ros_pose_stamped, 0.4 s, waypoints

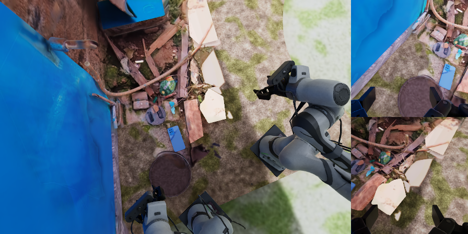R 350 -353 505, 49 1 -87, 3 -100 1, 88. L 343 363 502, 47 -2 -88, 2 -100 3, 88. Camera 415 130 1429, 10 -9 -99, -67 -74 0
right_pose: {position: {x: 0.3496, y: -0.3530, z: 0.5050}, orientation: {x: 0.967, y: 0.017, z: 0.253, w: 0.002}}
right_gripper: {position: 0.0884}
left_pose: {position: {x: 0.3432, y: 0.3626, z: 0.5016}, orientation: {x: 0.970, y: 0.013, z: 0.242, w: 0.012}}
left_gripper: {position: 0.0884}

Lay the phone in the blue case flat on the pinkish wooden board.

right_pose: {position: {x: 0.3818, y: -0.3271, z: 0.4979}, orientation: {x: 0.974, y: -0.007, z: 0.225, w: -0.018}}
